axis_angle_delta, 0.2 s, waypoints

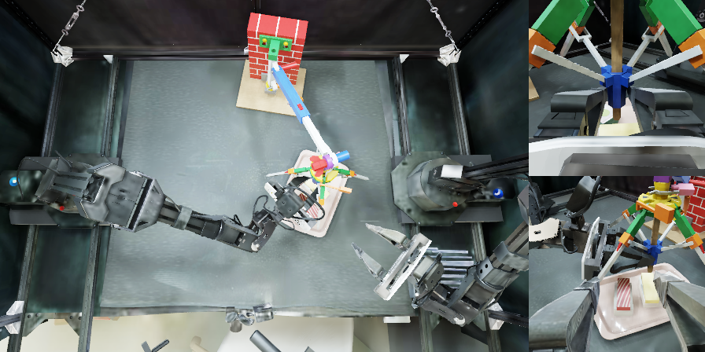R -137 -230 189, 65 75 -14, 76 -65 2, 43. L 8 -148 103, 67 -74 -11, -74 -67 1, 20. Camera -165 -10 877, 23 -1 -97, -1 -100 1

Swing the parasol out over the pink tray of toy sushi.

right position: 0.0 0.0 0.0; rotation: 0.46 0.86 -0.23 0.1; gripper: 4.4
left position: 0.0 0.2 0.8; rotation: 0.94 -0.34 -0.09 0.7; gripper: 0.0
